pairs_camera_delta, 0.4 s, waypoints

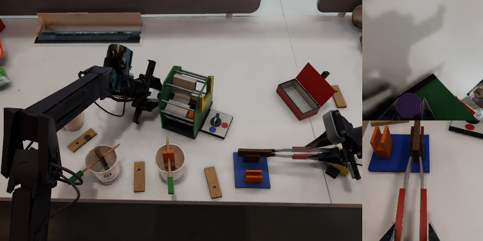R 316 77 739, -79 32 52, 4 -82 58, 26. L -49 -67 872, 63 12 77, 29 -95 -10, 18. Camera 711, -4 -57 -82

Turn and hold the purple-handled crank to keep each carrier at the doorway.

R: position x=+0 y=+1 z=+2 rotation rx=+0.0 ry=-0.1 rz=+0.1 grip=-13 | L: position x=-15 y=+25 z=-25 rotation rx=-0.3 ry=-0.3 rz=-0.1 grip=-9
